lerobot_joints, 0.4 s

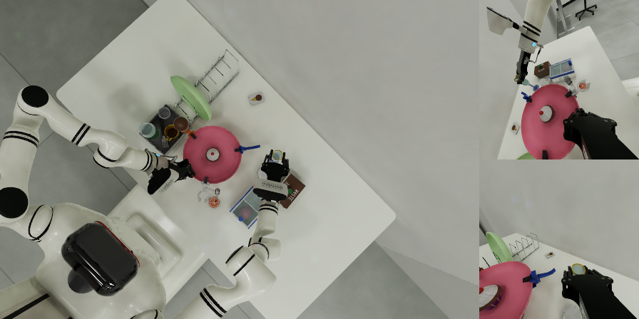R joints 81 93 -54 70 -40 -54 15, 536 -139 141, 74 43 -52, 51 -86 1, 35. L joints -46 -80 -24 -110 143 -36 6, 299 30 121, 27 -51 -82, -93 7 -36, 4. Camera 368 -105 1354, 6 4 -100, 68 -73 1
{"right_j1.pos": 80.9, "right_j2.pos": 93.1, "right_j3.pos": -53.8, "right_j4.pos": 70.4, "right_j5.pos": -40.4, "right_j6.pos": -54.4, "right_j7.pos": 15.3, "right_grip.pos": 51, "left_j1.pos": -46.2, "left_j2.pos": -79.7, "left_j3.pos": -23.6, "left_j4.pos": -109.6, "left_j5.pos": 142.5, "left_j6.pos": -36.1, "left_j7.pos": 5.7, "left_grip.pos": 6}

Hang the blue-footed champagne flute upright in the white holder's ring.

{"right_j1.pos": 83.4, "right_j2.pos": 90.8, "right_j3.pos": -53.8, "right_j4.pos": 73.6, "right_j5.pos": -40.4, "right_j6.pos": -55.1, "right_j7.pos": 15.0, "right_grip.pos": 31, "left_j1.pos": -46.2, "left_j2.pos": -79.7, "left_j3.pos": -23.6, "left_j4.pos": -109.6, "left_j5.pos": 142.5, "left_j6.pos": -36.1, "left_j7.pos": 5.7, "left_grip.pos": 0}
